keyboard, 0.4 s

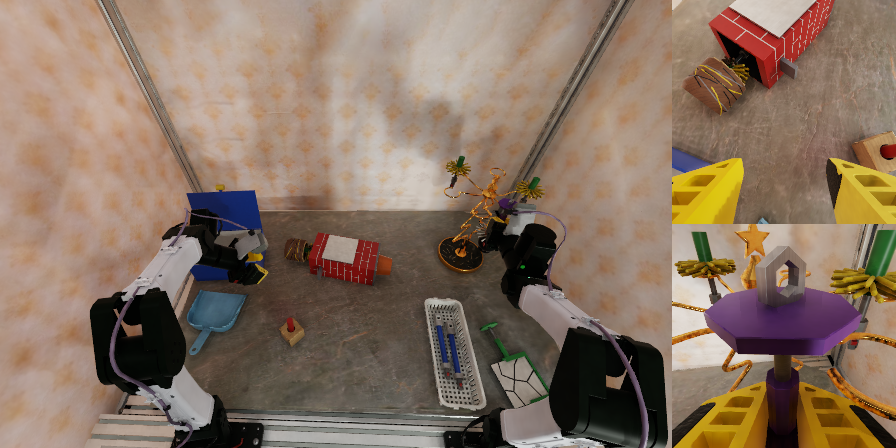R 434 562 539, 17 15 97, 99 0 -17, 16. L -215 654 467, 64 71 29, 41 0 -91, 54. Camera 823, -1 72 69, 100 1 0

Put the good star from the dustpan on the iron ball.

R> d14 s4 e5 l1 x16 L> x1
